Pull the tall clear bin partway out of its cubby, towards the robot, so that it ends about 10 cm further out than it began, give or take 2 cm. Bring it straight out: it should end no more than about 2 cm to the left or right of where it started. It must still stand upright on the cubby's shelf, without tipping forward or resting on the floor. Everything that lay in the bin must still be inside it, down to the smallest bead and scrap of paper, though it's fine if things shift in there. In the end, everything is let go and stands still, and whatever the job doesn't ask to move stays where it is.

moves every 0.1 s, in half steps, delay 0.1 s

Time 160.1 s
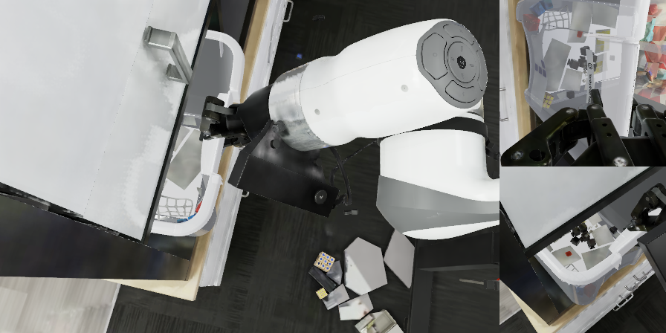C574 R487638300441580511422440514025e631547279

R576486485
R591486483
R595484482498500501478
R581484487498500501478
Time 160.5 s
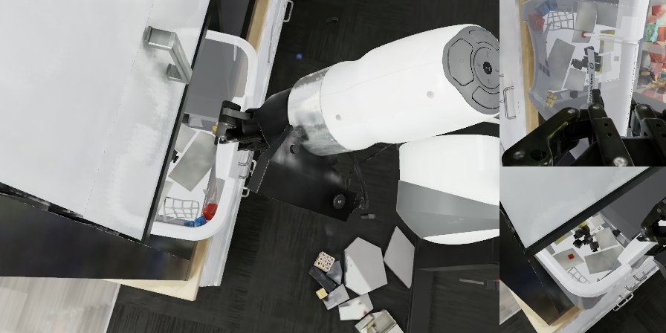C574 R493639299441580511421440514023e635545278

R575484489500500503478
R567484493
R562484492
R551484496
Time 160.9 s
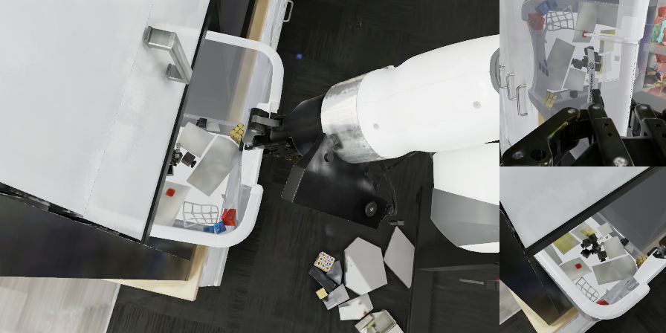C574 R501639297442581511421441514023e640541276

R546484498
R541484499
R541484499
R541484499
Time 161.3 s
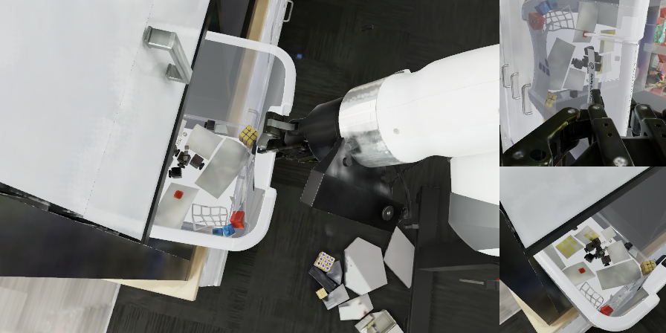C574 R505639296442580511421441513023e643540275

R537484500
R537484500
R537484500
R533484501
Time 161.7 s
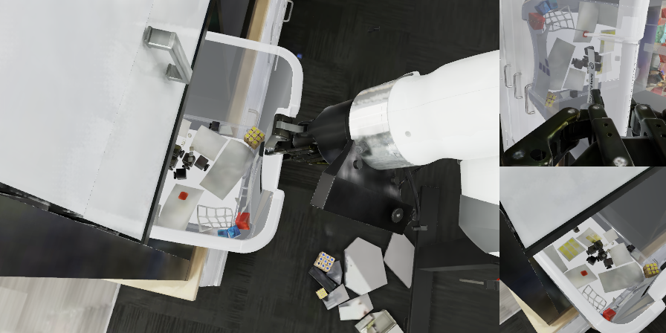C574 R508639295442580511421441513023e645539275

R528484502
R524484503
R522484505
R518484506
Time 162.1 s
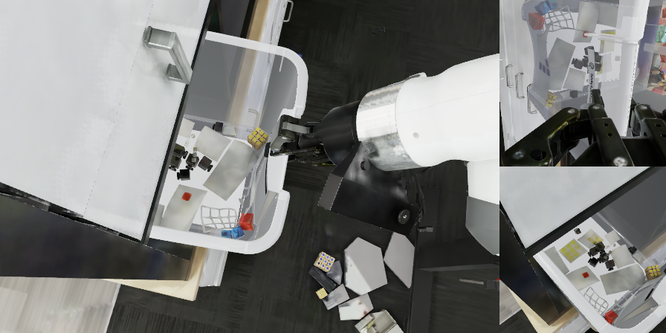C574 R510639295441580511421440514023e647538274

R512484505
R505484503
R500484503
R497484503
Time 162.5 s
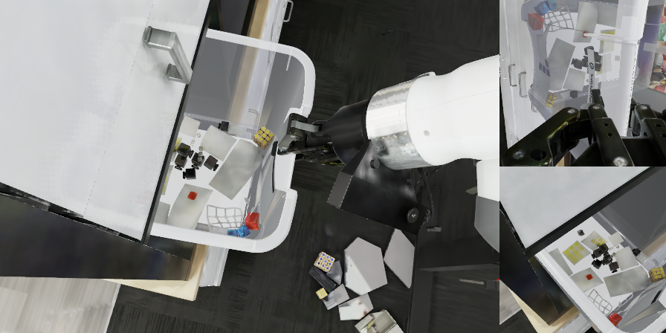C574 R512639295442580511421441514023e648538274

R497484503
R497484503500500503540
R498482501500500503540
R498482501500498503540
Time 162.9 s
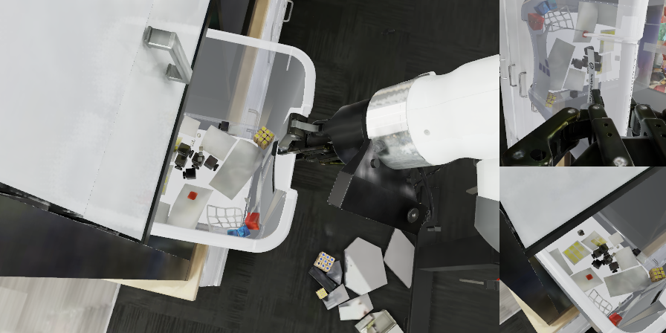C574 R512638296441580511421440515029e649537274

R503494500502498499540
R506506498502498496540
R507516496500498494527
R516510497500498494513
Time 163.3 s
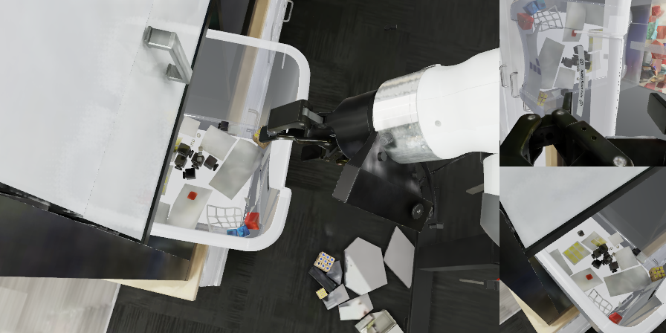C574 R511634296439578511423438515081e650537273

R525502495500498494500
R543478495500498494500
R561456495501498492500
R576440493501498492500
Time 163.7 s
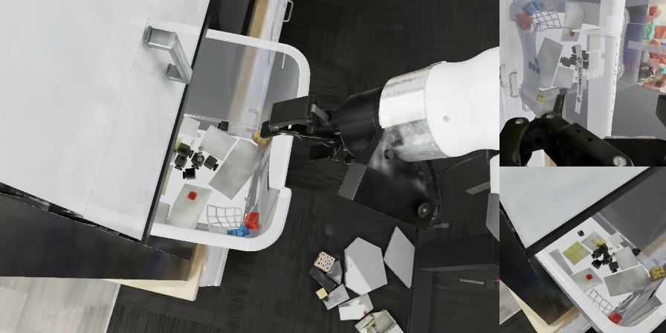C574 R512631296438578511424437515088e653536272

R586432493501498492500
R577446492501498492500
R566464491501498492500
R545490491501498492500
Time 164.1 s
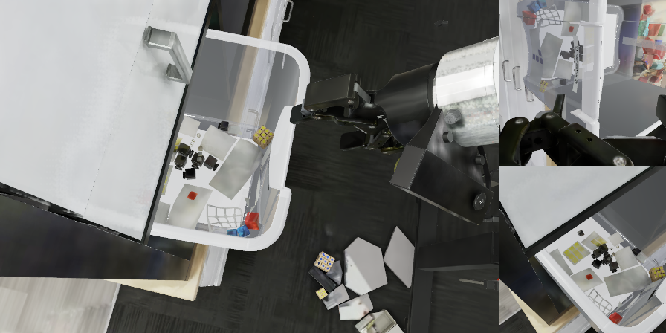C574 R521619296438577512424437515088e665533268

R526510494499498493500
R515522496498498491500
R507526496498498491500
R503524497498498491500
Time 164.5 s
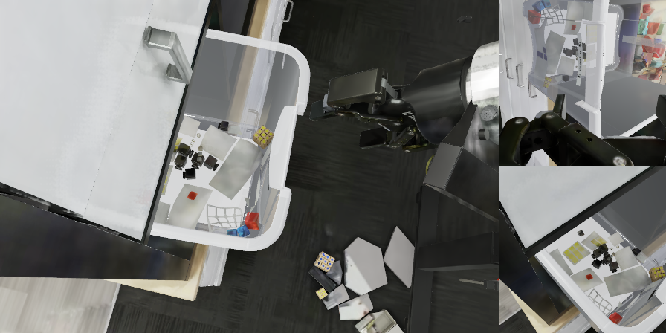C574 R525616296438578512424437515088e671532266

R502522496499498493500
R502520496499498493500
R502520496499498493500
R502520496499498493500
R502520496499498493500
R502520496499498493500
R500518497499498493500
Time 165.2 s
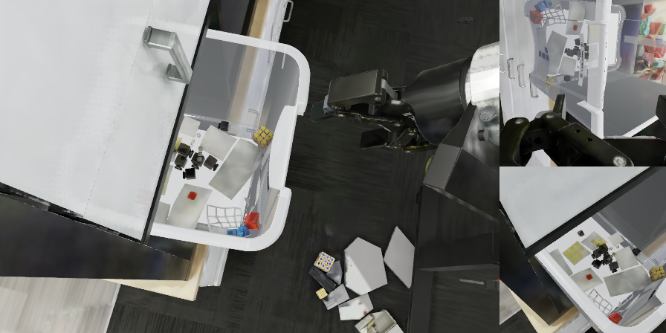C574 R526617296439578512423438515088e671532266

R497514497
R496510498
R493506498
R493506498
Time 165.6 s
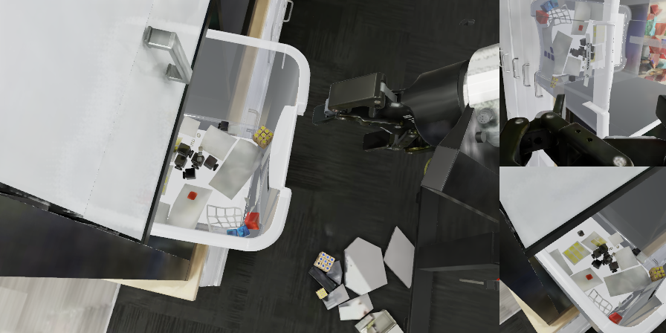C574 R526618295440580512422439515088e671532266

R492506499
R492506499
R492506499
R492506499
R492506499
R492506499
R492504499
R492502499
R492498499
R492494499
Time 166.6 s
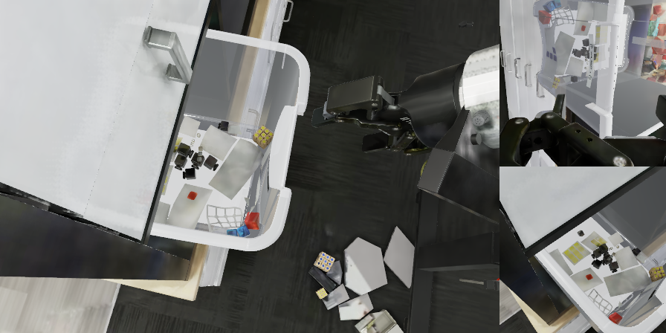C574 R526620295441580511421440514088e671532267

R494494500
R497496500
hold
hold
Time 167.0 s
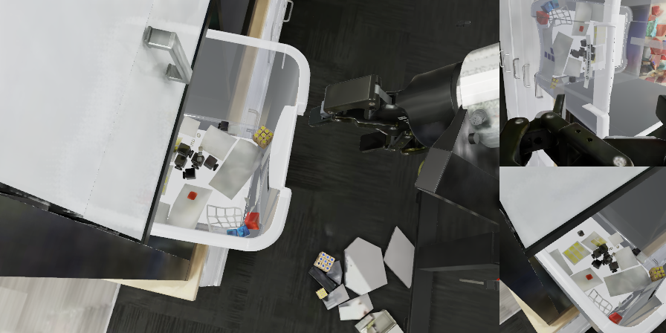C574 R526619295441580511421440514088e670532267

hold
hold
hold
hold
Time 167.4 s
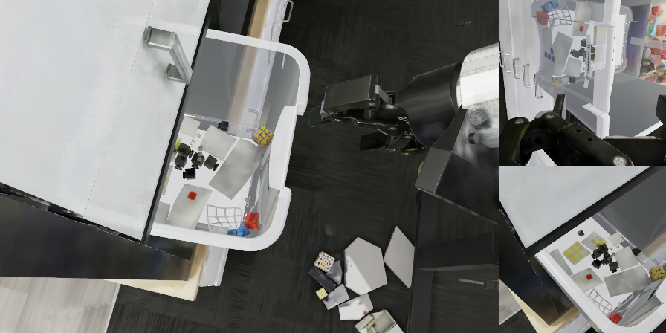C574 R526619295441580511421440514088e670532267

hold
hold
hold
hold
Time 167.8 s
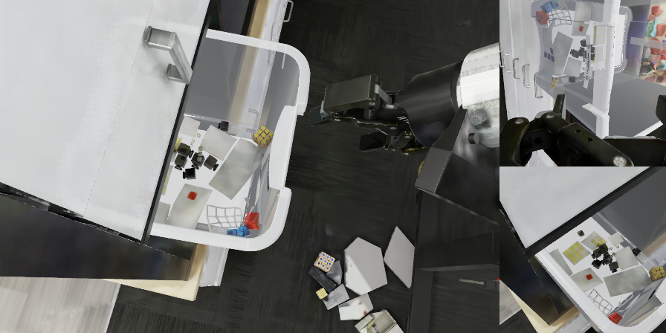C574 R525619295441580511422440514088e670532267

hold
hold
hold
hold
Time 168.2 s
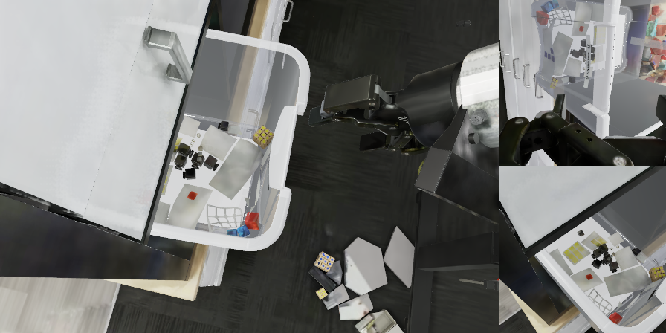C574 R525619295441580511421440514088e670532267

done
